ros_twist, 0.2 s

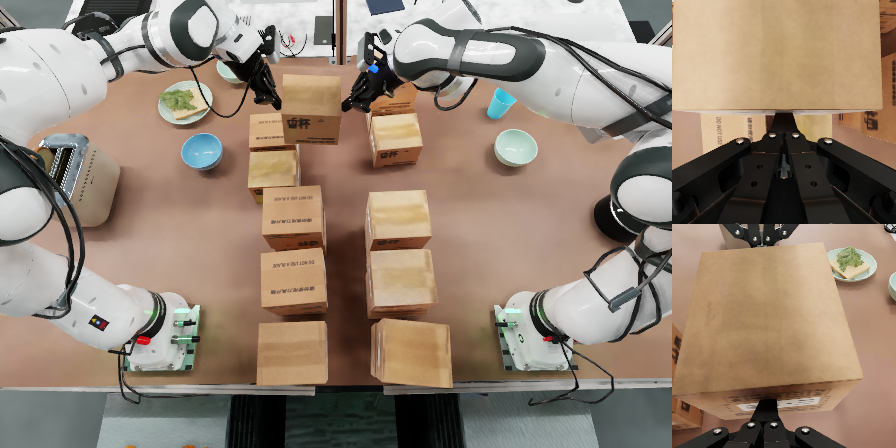R 505 2 313, -1 67 -74, 100 -5 -5, 0. L 502 174 327, -9 -38 -92, -99 -2 11, 1. Camera -96 15 1025, 36 1 -93, 0 -100 -1

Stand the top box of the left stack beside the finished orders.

right_twist: {linear: {x: -0.004, y: -0.011, z: 0.003}, angular: {x: 0.00, y: 0.00, z: 0.00}}
right_gripper: {position: 0.000}
left_twist: {linear: {x: -0.005, y: -0.016, z: 0.002}, angular: {x: -0.02, y: 0.00, z: 0.00}}
left_gripper: {position: 0.000}
